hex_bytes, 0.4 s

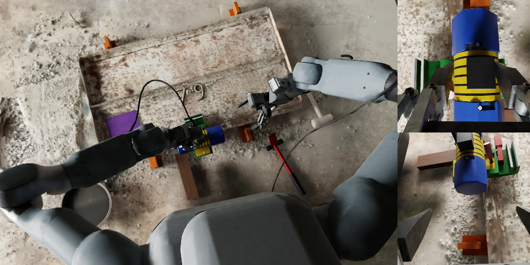R 161 1100 231, -58 76 -30, -27 17 95, 95. L 9 1149 176, 53 83 17, 26 3 -96, 45. Camera 1331, 0 99 16, 100 0 0

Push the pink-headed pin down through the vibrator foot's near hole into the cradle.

8008008008008008000F787A7D96C079E836A258F3
